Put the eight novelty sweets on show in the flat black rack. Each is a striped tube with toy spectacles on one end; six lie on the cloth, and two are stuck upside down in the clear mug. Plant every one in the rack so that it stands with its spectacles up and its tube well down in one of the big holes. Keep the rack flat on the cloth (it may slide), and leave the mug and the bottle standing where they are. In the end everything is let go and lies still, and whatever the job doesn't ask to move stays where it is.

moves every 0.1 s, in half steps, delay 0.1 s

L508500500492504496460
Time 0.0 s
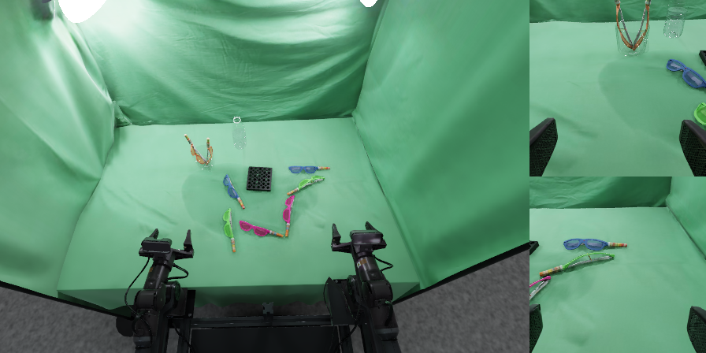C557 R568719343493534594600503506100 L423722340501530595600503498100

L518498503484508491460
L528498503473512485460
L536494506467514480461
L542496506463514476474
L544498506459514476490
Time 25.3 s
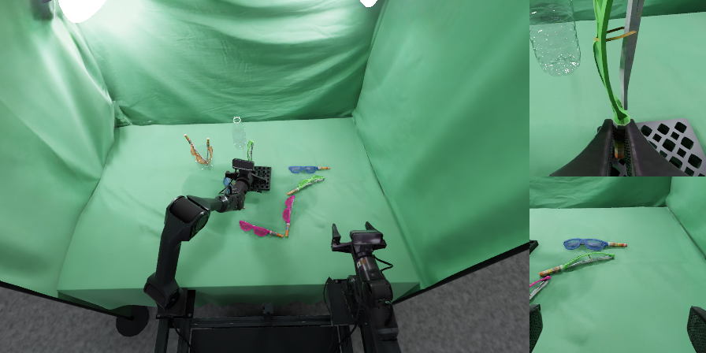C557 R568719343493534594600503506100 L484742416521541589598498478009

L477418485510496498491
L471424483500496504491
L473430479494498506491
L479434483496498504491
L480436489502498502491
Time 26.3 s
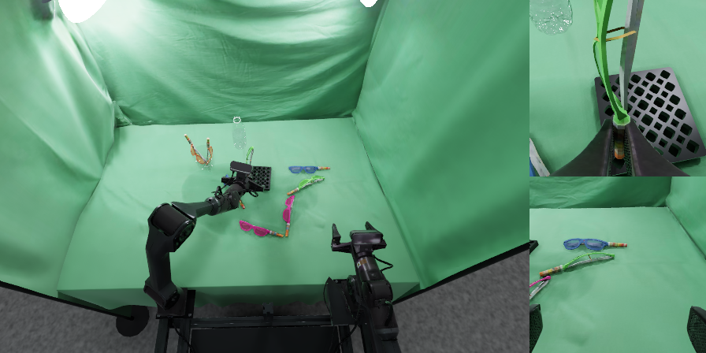C557 R568719343493534594600503506100 L482742405522560577596499473009

L488452544522490497491
L486446543522490497491
L486440541524490497491
L486440537524490497491
L486440535524490497491
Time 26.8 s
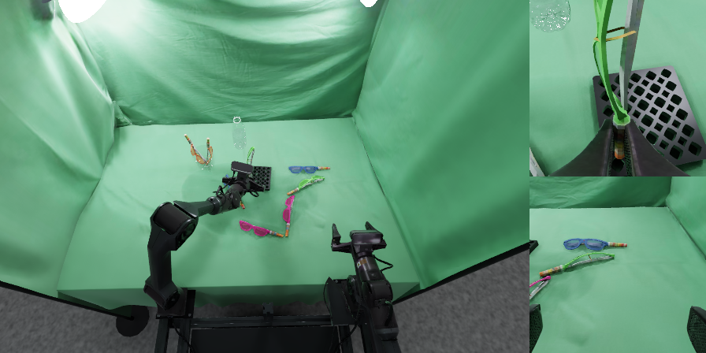C557 R568719343493534594600503506100 L483743406522561576596499473009

L484440537522490497491
L482440537524490497491
L484444533522492497491
L485454525518492499491
L489466518512494499491
L496476510508498498491
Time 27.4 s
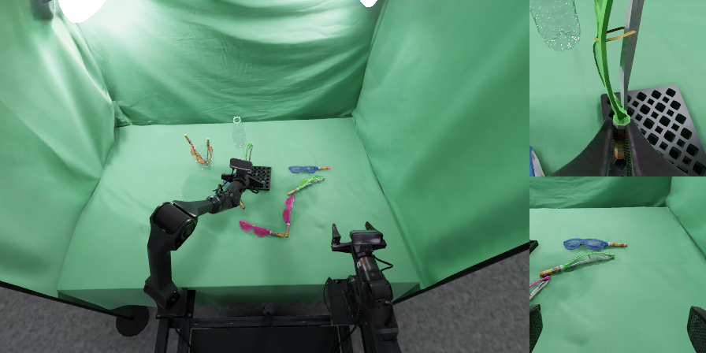C557 R568719343493534594600503506100 L482738409520554582597500476009

L498488504
L498496502
hold
hold
hold
L503510524500498500491
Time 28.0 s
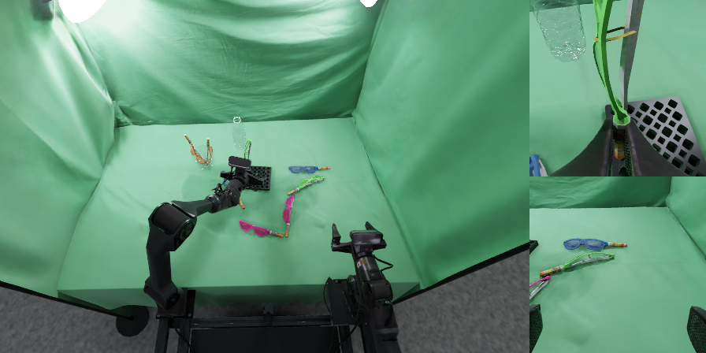C557 R568719343493534594600503506100 L481736410520553583597500477009

L506522550502494500491
L508538554
L504554544496496502491
L501556526492498504491
L501552514492498504491
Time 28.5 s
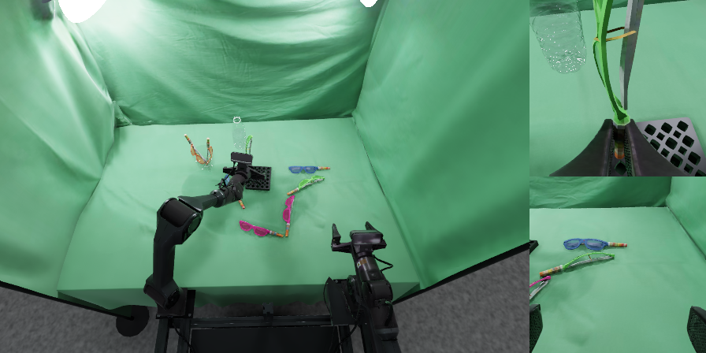C557 R568719343493534594600503506100 L482740419517552584598499480009

L510542502494502504491
L518536495494504504491
L508526496496502504491
L496522500496500504491
L486522499494498504491
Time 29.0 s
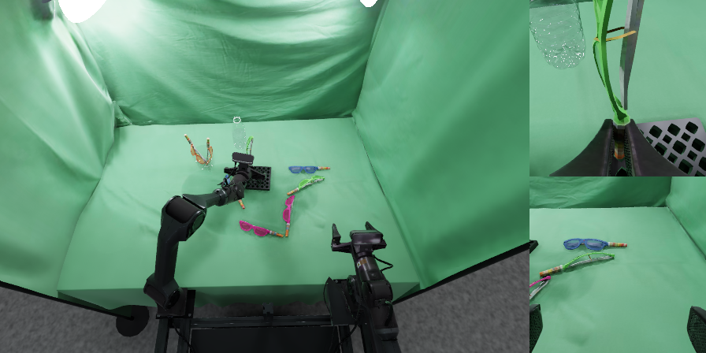C557 R568719343493534594600503506100 L482743420517553583598500480009

L480520499494496504491
L492520498496498502491
L504520496
L508518496
L508518498
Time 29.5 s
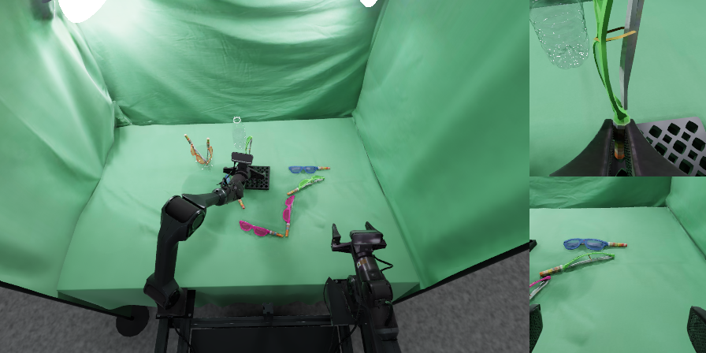C557 R568719343493534594600503506100 L481744421516553583598501481009

L506516500496500502491
L506516500
L504518494512502499491
L505520488526502495491
L503524482534502492491
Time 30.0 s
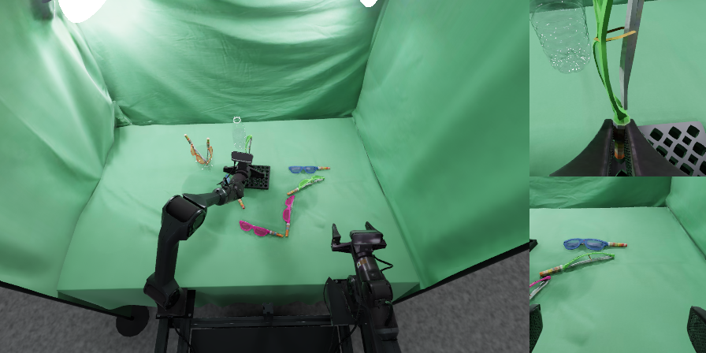C557 R568719343493534594600503506100 L481743422516547587598500482009

L505528478534504494491
L505528480522502495491
L505526484506502500491
L505522488
L504518492488502505491
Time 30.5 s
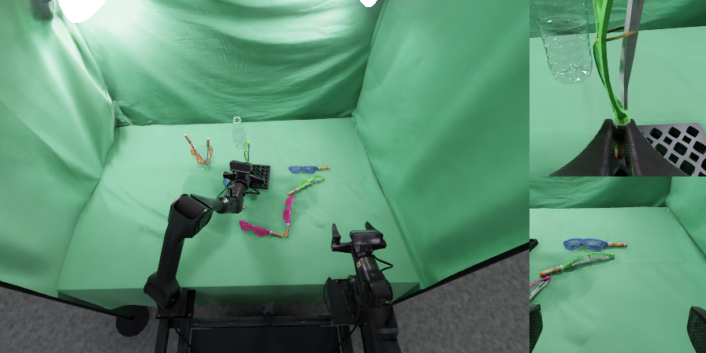C557 R568719343493534594600503506100 L481744420518531593598499482009

L504518494484502505491
L504516494486502505491
L502510496492500504491
L500506498
L500506498
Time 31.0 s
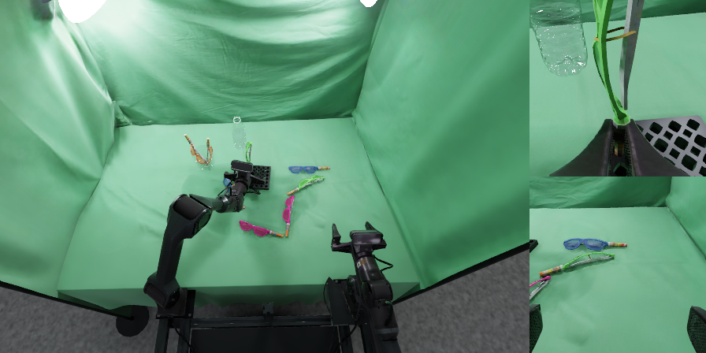C557 R568719343493534594600503506100 L482746420518537591598501480009

L500506498
L500506498
L500504498
L502504498
L502504498
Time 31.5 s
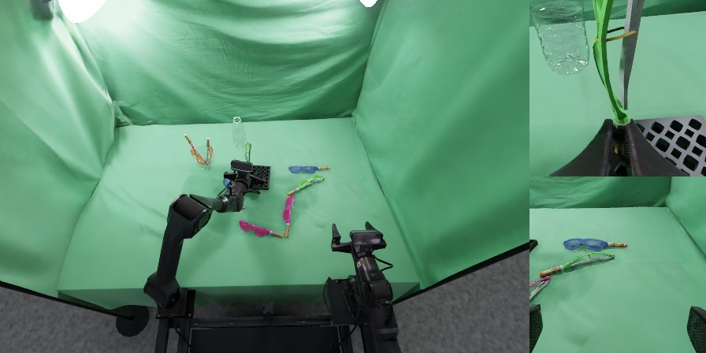C557 R568719343493534594600503506100 L482746420518537591598501481009

L502504498
L502504498
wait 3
R492500502490494498460 L500502498498500500519
R484498503482490495460 L502502498498500500519
R472496505472482493460 L499498484498502500515
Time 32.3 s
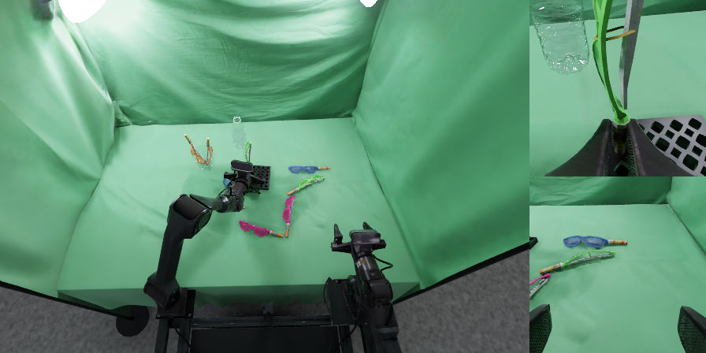C557 R567720343491538592600503508067 L482747419518539591598501481025

R464494506468476489461 L493490470498502502500
R454498506465470486474 L486484447496504504500
R452500506465468486490 L481480431494506504500
R452502506467470486500 L465466442488504499500
R454504504469472485500 L450454460480500493500
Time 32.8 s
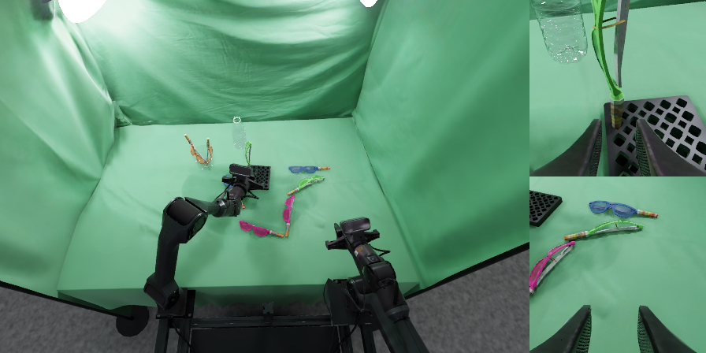C557 R559720344480560578596498526029 L480743410520542588597501478027

R462502502477476487500 L451456476480500491500
R466502502478480489500 L440456491482496489500
R468504505481480487500 L432458501482492489500
R466504506479478485500 L426456507484492489500
R464504506479478485500 L423452511484490489500
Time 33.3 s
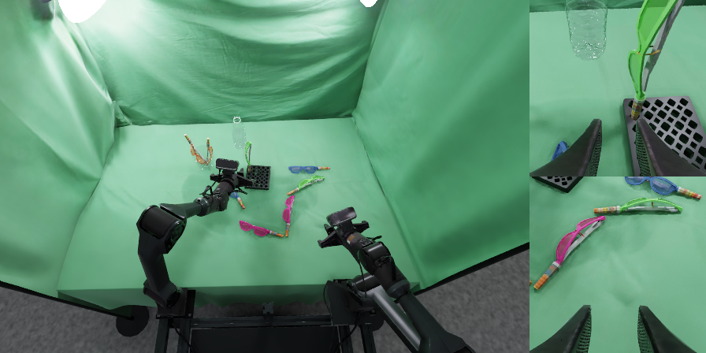C557 R551721345474574563591497541029 L469732408521551583598490481027

R462506504481476483500 L423450517488490489500
R460506504481476485500 L425446519490490490500
R460508504481476483500 L425444523490490490500
R458508506481476481500 L425444525492490492500
R456508504481476483500 L425446525492490492500
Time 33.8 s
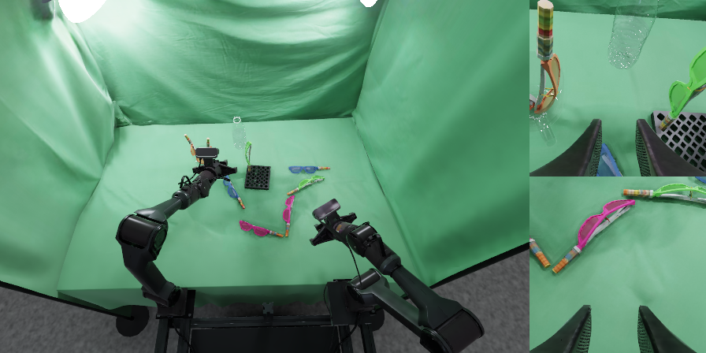C557 R543723346473584547583495556029 L455722412520557580598481489027

R458508504483476481500 L423448527492490492500
R458510506483476481500 L421448526492492494500
R456510504483476481500 L423448527492492494500
R456512506485474479500 L423448527492494494500
R454514504485474479500 L423450529492492494500
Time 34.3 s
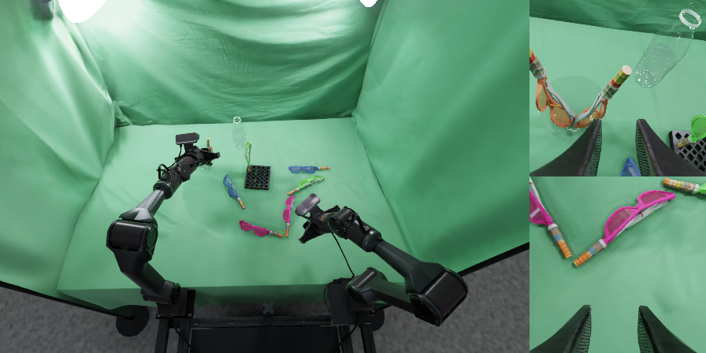C557 R534726347478593531573495568029 L440712417519561577597475496027

R452514506485474479500 L421452528492492494500
R450516506485474477500 L420460532488494493500
R450516506485474477500 L418472534486496495500
R450518506487474477500 L420480536484498495500
R442524507485472475500 L432496535480502497500
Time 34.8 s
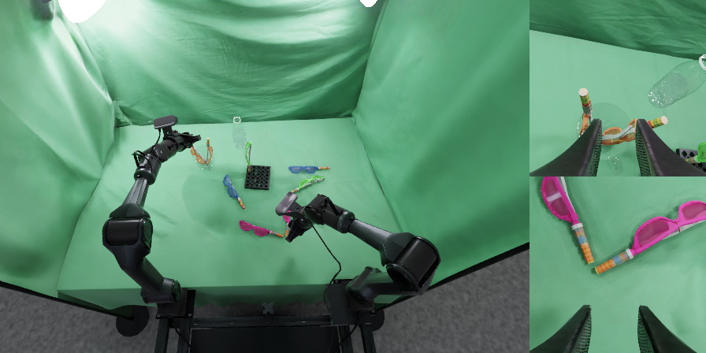C557 R523730348487598517560494580029 L426701424520564574595470501027

R436528509483470473500 L444512534476504497500
R452522506487476477500 L461520522480504499500
R460522504489478477500 L475520511486502499500
R466522502489480479500 L484516503492500500500
R466524504491480480500 L486510501
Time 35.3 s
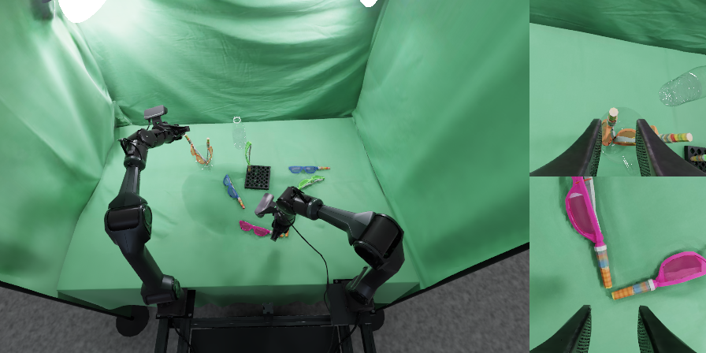C557 R511735350499600507546495589029 L420702429524571567595468500027

R472520503493482484500 L486508503
R482514501495486488500 L486508503
R490512502495490488500 L486508503
R494512500495492488500 L488506503
R496514500495492488500 L492504502
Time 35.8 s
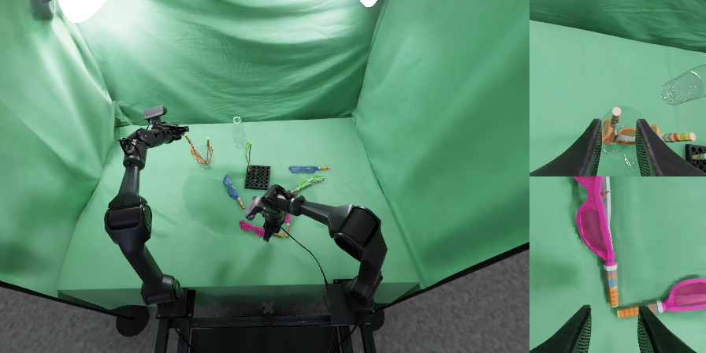C557 R507739351506600502539496592029 L419703429523571566595468501027

R496514500495492488500
R496514500495490488500
R496512500495490488500
R498508500496492492500
R502502500498496494500
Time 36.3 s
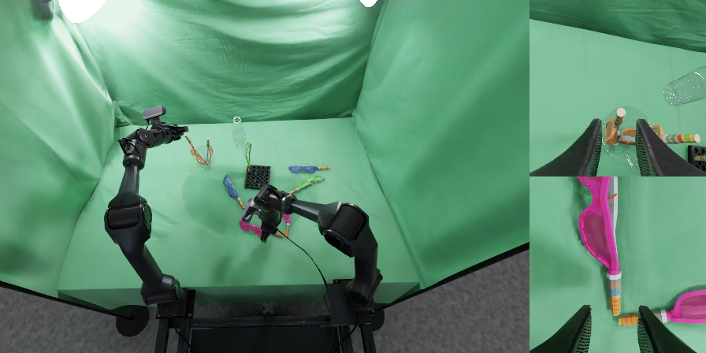C557 R505743350512599498535497594029 L418703429523572566595468502027

hold
hold
hold
hold
hold
hold
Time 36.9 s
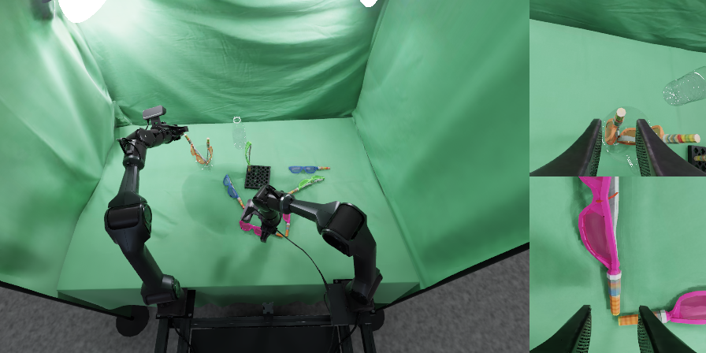C557 R506743350513599498535497594029 L418703429523572566595468502027

hold
hold
hold
R496520500496498496500
R492536502494498492500
R494534502494498492500
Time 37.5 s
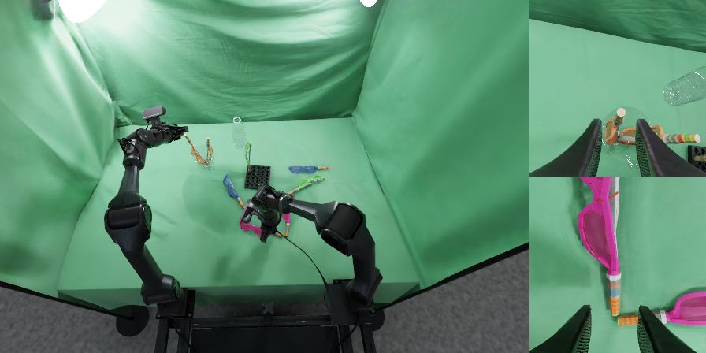C557 R505745351516599497533498594029 L418703429523572566595468502027

R500532498494500492500
R504530498494500494500
R504530498494502494500
R504526498496502494500
R502520500496502496500
